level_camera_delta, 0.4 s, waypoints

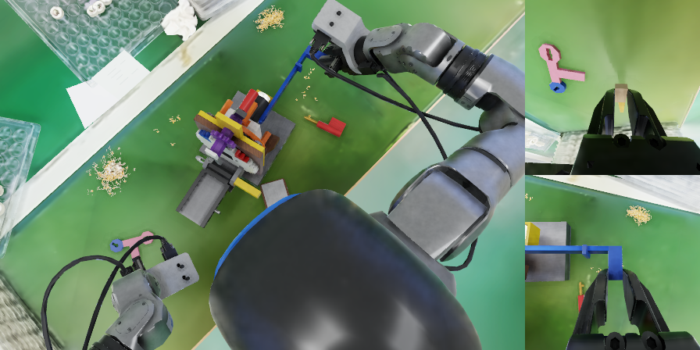R 106 652 332, -49 81 33, 54 -1 84, 16. L -199 718 -68, -18 98 -9, 46 0 -89, 14. Camera 765, 0 98 19, 100 0 0

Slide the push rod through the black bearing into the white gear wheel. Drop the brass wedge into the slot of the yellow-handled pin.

R500500500500500500484 L538458577528482463486
